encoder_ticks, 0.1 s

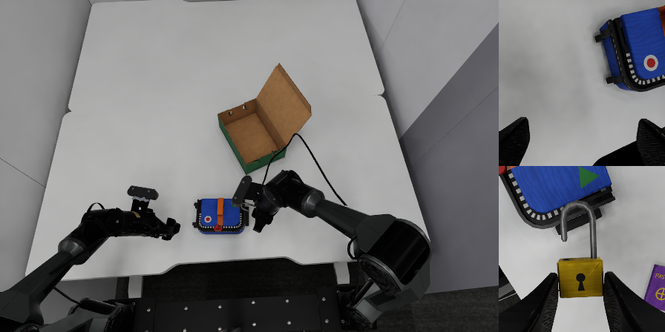R joints 41 97 -59 2 47 -24, 246 -79 108, 8 16 -98, 89 -45 1, 32. L joints -16 73 -33 -20 36 15, 221 193 108, 22 -30 -93, -33 -92 21, 84. Camera -21 -36 939, 44 -2 -90, -5 -100 -1
2520,3151,1378,2075,2578,1772,32,1861,2883,1676,1825,2455,2223,84

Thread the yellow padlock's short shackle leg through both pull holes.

2570,3195,1297,2082,2619,1723,28,1861,2883,1676,1825,2455,2223,84
